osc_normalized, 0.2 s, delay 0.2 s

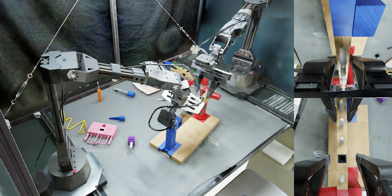R -93 -59 193, -10 49 -87, 98 19 -1, 40. L -111 23 162, 11 -49 -86, 98 20 2, 20. Camera -573 586 755, 63 -49 -60, -62 -79 0

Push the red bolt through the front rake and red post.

[-0.016, 0.035, -0.058, 0.007, -0.006, 0.001, -0.28, 0.000, 0.000, 0.000, 0.000, 0.000, 0.000, 1.00]
